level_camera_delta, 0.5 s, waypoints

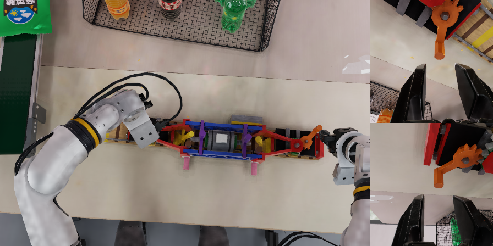R 337 746 177, -4 87 50, -100 0 -7, 29. L -126 748 234, -9 97 24, -87 4 -49, 28. Camera 850, 0 97 26, 100 0 0

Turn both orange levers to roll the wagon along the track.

R500500500500500500501 L494550512495509502501
